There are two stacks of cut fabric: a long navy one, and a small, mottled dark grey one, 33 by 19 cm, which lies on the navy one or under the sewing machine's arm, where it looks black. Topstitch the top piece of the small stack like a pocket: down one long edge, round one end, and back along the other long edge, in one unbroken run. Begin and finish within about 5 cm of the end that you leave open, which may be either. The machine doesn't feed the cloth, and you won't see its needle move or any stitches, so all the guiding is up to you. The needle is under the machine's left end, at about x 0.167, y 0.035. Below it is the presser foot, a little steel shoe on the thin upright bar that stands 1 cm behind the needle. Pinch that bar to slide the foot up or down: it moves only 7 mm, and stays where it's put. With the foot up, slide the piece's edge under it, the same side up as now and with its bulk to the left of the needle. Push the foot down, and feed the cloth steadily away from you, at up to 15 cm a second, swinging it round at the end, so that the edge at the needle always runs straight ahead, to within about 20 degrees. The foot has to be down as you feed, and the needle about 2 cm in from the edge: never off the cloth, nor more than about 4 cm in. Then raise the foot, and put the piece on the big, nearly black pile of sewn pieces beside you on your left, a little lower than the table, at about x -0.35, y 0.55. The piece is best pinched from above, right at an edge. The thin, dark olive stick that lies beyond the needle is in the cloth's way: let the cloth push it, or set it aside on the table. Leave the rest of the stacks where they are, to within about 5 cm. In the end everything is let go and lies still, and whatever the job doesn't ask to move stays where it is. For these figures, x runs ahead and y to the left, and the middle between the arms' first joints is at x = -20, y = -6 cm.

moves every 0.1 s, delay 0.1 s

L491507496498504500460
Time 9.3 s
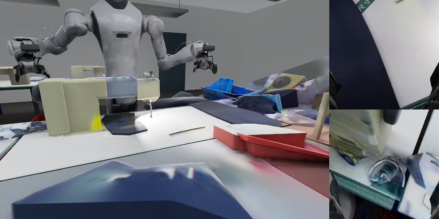C516 R347519453556559442428499430121e314472567 L561517510500558419400498499121e502501607

L483513492497508500460
L476520489496511501460e499497506
L473520487495513501460e504494510
L476522493498511501460
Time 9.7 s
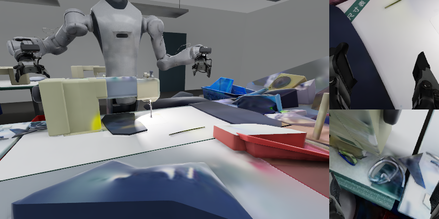C516 R347519453556559442428499430121e314472567 L554522506490553416401499511071e502500608

L476521492497510502466
L474522490496512502482e527476520
L476523493498512501493e526479515
L475524494499512501500
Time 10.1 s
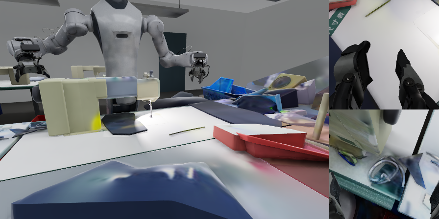C516 R347519453556559442428499430121e314472567 L544529501476547415404499527031e508495613

L472523491497513502500
L476520491497511502500e522489496
L477520492498511502500
L475522490497512502500
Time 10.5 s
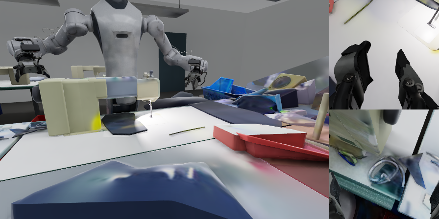C516 R347519453556559442428499430121e314472567 L534537498461542418409498542030e517491612

L478519490497511502500
L477519490497511502500e519497481
L475520488497512502500e519499476
L477519491498511502500
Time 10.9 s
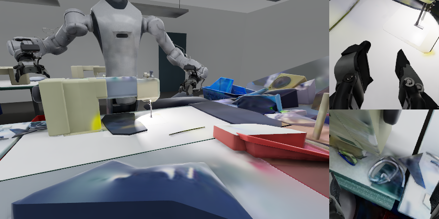C516 R347519453556559442428499430121e314472567 L524545494447537424418498556030e523490605

L478518489497511502500
L475519488496512503500e514502466
L477517489497511503500e515499468
L479519491498512502500
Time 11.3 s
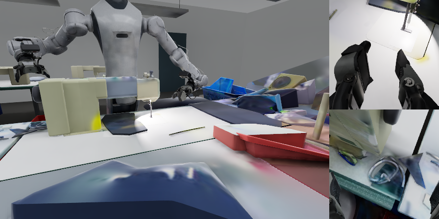C516 R347519453556559442428499430121e314472567 L514552490434530431428498569030e528492594

L478519489498511503500
L479517488498510503500
L488509492499506501500e506498475
L491507493499504501500e507496478
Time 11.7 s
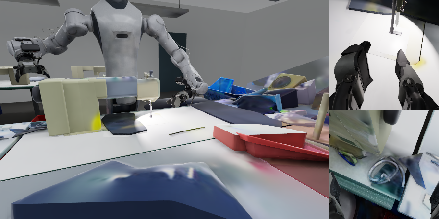C516 R347519453556559442428499430121e314472567 L505558486423525441439498579030e529494581

L491509496499505501500
L490510496499506501500
L491507495499505501500
L493506495500503501500
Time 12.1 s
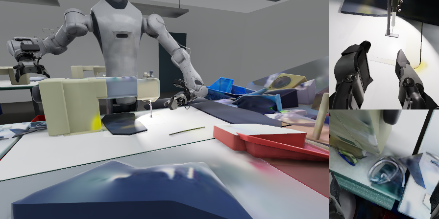C516 R347519453556559442428499430121e314472567 L502561485419523446444498583030e530493573

L495505496500502500500
L496504497499502500500e501497486
L496503497499503501500e501496485
L495505499500503500500
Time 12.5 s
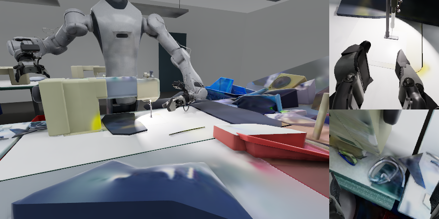C516 R347519453556559442428499430121e314472567 L499563484417521449447498585030e529494567

L496504497500502500500
L497502498
hold
hold
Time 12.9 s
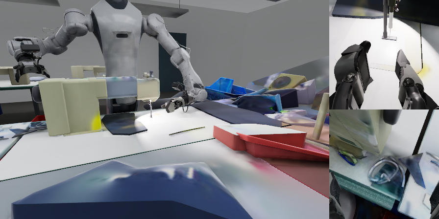C516 R347519453556559442428499430121e314472567 L498564483416521451449498586030e528494564

hold
L496500505502500496500
L491499511504500492500
L485495519505499489500
L481495523507499486500
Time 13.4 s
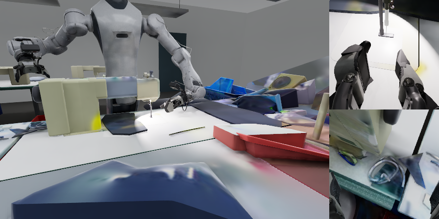C516 R347519453556559442428499430121e314472567 L496565485418531451448499586030e531492572

L478494526508500485500e516479544
L478493525507500486500e516476534
L476495526508500485500
L474496525509500485500
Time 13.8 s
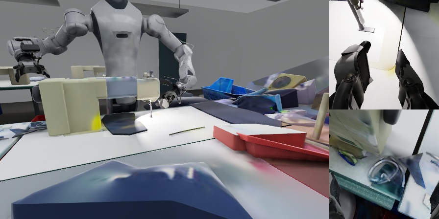C516 R347519453556559442428499430121e314472567 L489564494429554454446502584030e536485588

L470495520508501486500
L467497517507502486500
L463498512507503487500
L460499508507503487500
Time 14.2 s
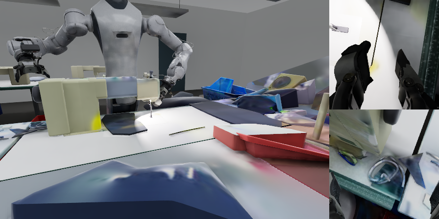C516 R347519453556559442428499430121e314472567 L479564502444573462448504585030e536483593

L470497503504502492500
L469497500503503493500
L468502499504503489500
L464498498503503492500
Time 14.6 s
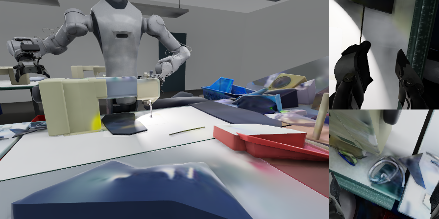C516 R347519453556559442428499430121e314472567 L468564504456585470451505587030e531490589

L467500496503502492500
L466502494504502489500
L464501494504502491500
L465503490503501492500
